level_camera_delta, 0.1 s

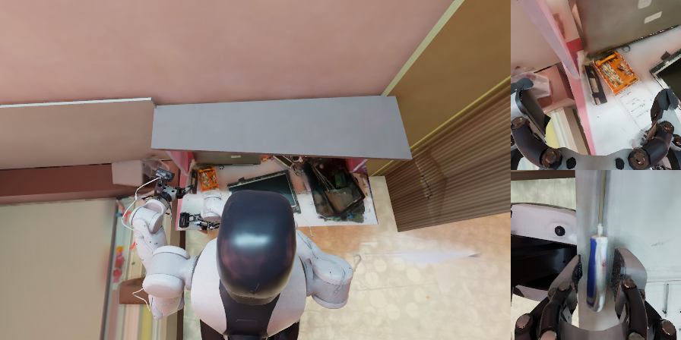R -267 1325 171, -37 92 -15, -7 13 99, 34. L -338 1103 331, 26 55 79, 95 2 -33, 120. Camera 1342, 0 95 33, 100 0 0

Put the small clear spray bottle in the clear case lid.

R501490500500500500501
